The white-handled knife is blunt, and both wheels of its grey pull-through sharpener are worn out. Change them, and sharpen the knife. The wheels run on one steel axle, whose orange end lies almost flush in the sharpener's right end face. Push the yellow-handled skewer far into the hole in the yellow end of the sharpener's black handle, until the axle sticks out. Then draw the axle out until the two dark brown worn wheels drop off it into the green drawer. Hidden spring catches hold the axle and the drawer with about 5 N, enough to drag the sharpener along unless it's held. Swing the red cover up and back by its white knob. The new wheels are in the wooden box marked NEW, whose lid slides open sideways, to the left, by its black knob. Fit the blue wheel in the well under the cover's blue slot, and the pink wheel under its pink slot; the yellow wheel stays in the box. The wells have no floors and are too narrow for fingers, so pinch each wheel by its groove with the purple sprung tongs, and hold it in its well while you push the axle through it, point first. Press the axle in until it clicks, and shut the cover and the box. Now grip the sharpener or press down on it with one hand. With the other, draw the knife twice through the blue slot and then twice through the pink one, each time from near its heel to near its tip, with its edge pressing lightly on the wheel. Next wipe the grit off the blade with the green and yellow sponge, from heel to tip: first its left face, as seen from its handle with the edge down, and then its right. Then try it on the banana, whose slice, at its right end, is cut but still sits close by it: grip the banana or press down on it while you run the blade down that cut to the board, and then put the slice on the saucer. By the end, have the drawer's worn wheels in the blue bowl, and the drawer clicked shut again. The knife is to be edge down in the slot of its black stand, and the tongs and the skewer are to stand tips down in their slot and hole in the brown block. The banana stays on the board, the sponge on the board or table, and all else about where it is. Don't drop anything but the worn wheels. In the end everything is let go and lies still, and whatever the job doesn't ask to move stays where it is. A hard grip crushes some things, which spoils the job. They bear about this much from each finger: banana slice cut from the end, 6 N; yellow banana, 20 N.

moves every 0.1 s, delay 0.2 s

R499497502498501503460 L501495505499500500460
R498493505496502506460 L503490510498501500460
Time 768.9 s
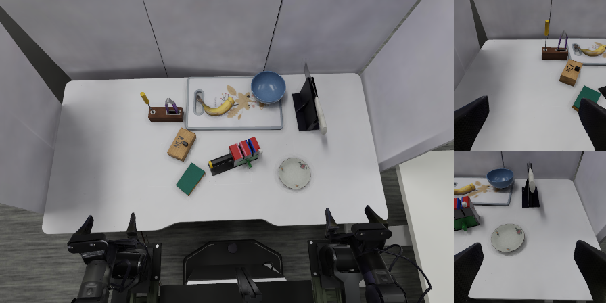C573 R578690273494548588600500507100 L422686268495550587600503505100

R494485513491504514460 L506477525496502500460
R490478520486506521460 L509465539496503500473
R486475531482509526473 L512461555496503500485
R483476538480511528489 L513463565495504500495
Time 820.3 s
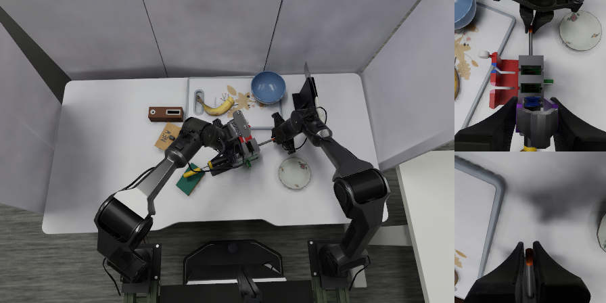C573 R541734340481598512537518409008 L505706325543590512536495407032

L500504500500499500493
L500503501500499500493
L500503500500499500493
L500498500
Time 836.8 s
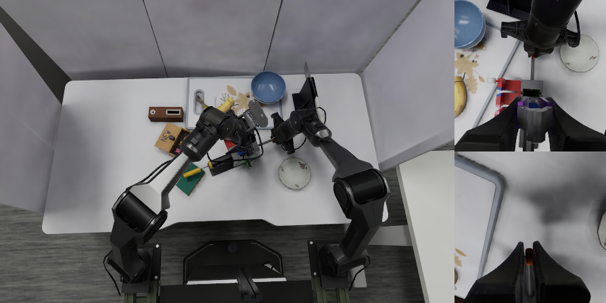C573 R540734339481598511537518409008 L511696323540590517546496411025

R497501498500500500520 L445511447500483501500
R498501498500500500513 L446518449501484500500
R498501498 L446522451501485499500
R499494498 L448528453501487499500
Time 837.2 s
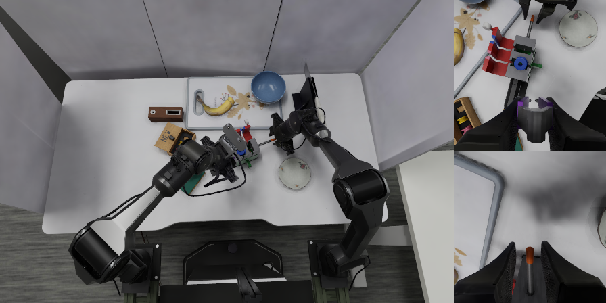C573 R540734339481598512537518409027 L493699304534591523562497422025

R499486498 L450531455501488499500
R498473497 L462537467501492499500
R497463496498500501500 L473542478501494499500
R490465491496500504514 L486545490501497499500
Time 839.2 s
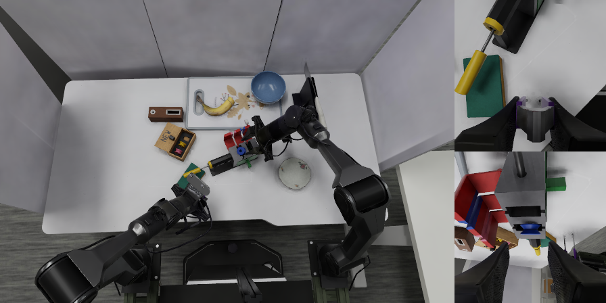C573 R514717326443582492526509404041 L476729288533590530573497431029

R498508498 L496505497
R498508498 L497504497
R498508498 L497504497
R498508497 L497504497
R499507498 L497504497
R499504498 L496504497
R499503499 L496498497
R499502499 L496492497
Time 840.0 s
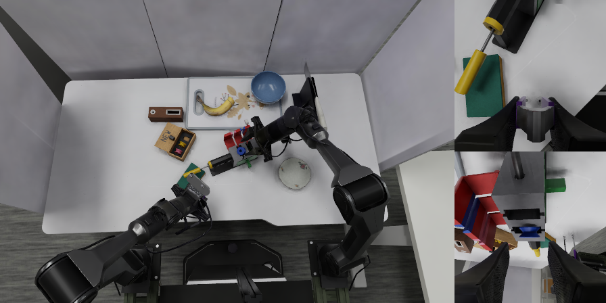C573 R513718326444582492526508404041 L476729288533590530573497431030

R499502499 L496482497
R499502499 L497473498
R500502499 L498473499
R500502499 L497477498
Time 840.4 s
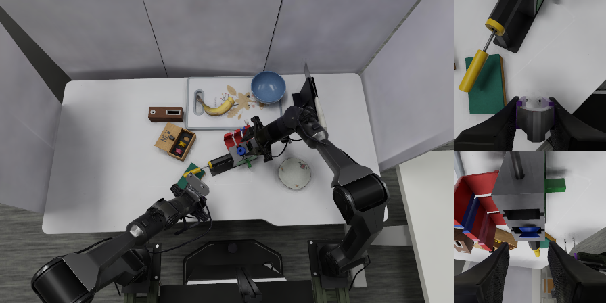C573 R513718326444582491526508404041 L476725288532590530573496431030

R500502499 L497486498
R500502499 L497493498
R500502499 L497498499
R500502499 L498499499
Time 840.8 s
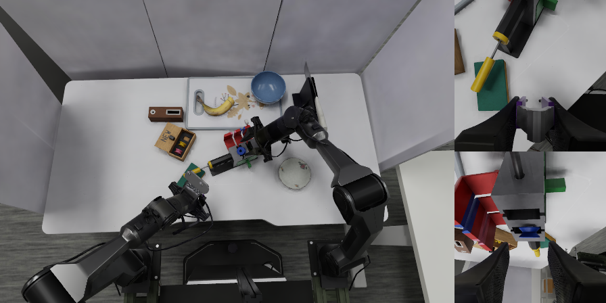C573 R513718326444582491526508404041 L476719288532590529573496431030

R500502499 L498499499
R500502499 L498499499
L498499499
L498499499
L498499499
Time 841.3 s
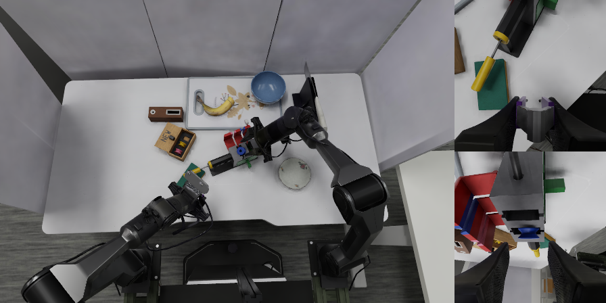C573 R513718325444582491526508404041 L476719288532590529573496431030

L498499500
hold
hold
hold
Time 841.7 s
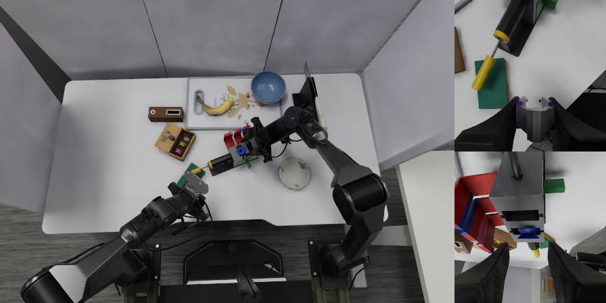C573 R513718325444582491526508404041 L475719287532590529573497431030

R496504499500500501500 L500507501500500500492
R493508499 L500515501500500500492
R490511498 L500524502501500500494
R490511498500500501500 L499532501
R491509499 L499530500
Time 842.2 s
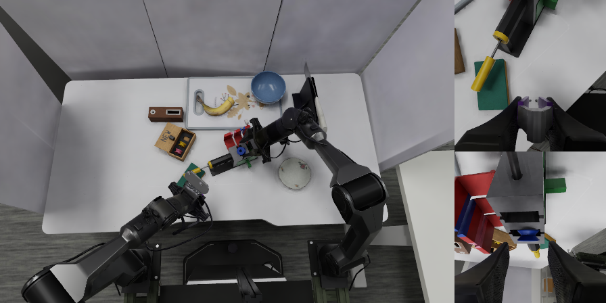C573 R512720325443582491526508404041 L476722288532590530573497431025

R493508500 L499524500
R496505500 L499515500
R498502500 L499510499
L498507498
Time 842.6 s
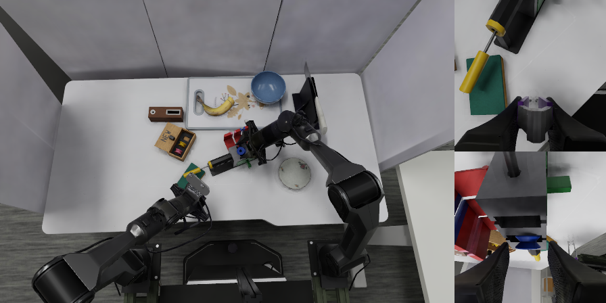C573 R509723325442581491526508404041 L476728288532590530572497431025

L497507498
R500499500500500500482 L497507498
R500499500500500500482 L497506498
R500500500500500500489 L498506498
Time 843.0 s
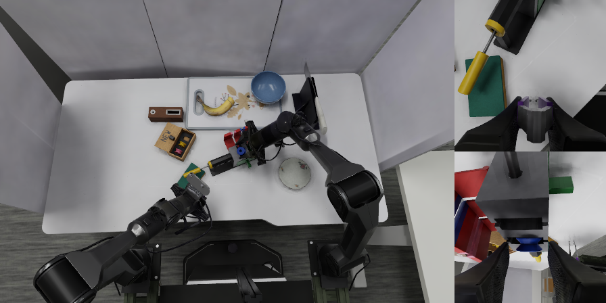C573 R509724325442581491526508404034 L476728288532590531573497431025

L498506498
L498506498
L497506498
R500499500500500500506 L497506498499500500507
L498505498499500500507
L499504498
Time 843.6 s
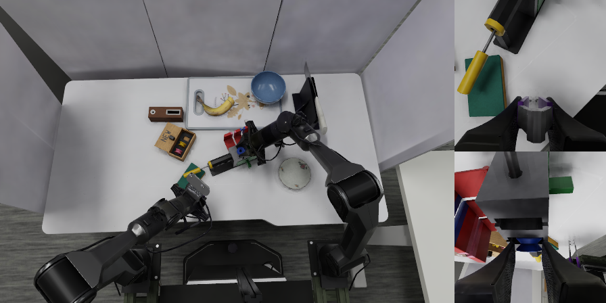C573 R509724325442581491526508404027 L476729288532590530572497431027

L499504499
L498504499
L498504499
L499504499
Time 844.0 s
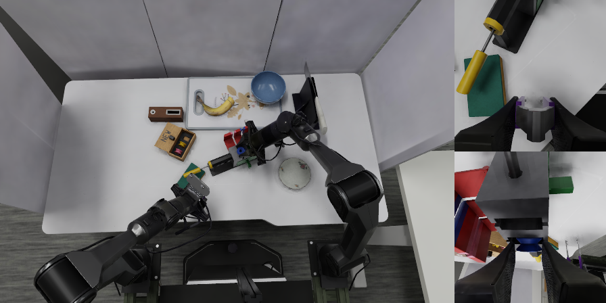C573 R509724325442581491526508404027 L476729288532590530572497431032

L499504499
R500495500 L499504498
R501490500 L498503498
R502484500 L498503498
R502477500 L498504498
